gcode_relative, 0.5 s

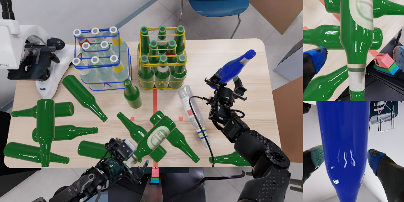R 442 -292 153, 87 -36 -34, 42 89 15, 61. L 150 63 151, 39 -57 -73, -70 -70 17, 91. Camera 155 -4 873, 25 2 -97, -1 -100 -2

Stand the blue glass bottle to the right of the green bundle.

T1 G91 G1 X3.9 Y3.1 Z-16.9 A-6.1 B0.0 C2.1 S19.8
T2 G91 G1 X0.0 Y0.0 Z0.0 A0.0 B0.0 C0.0 S92.8
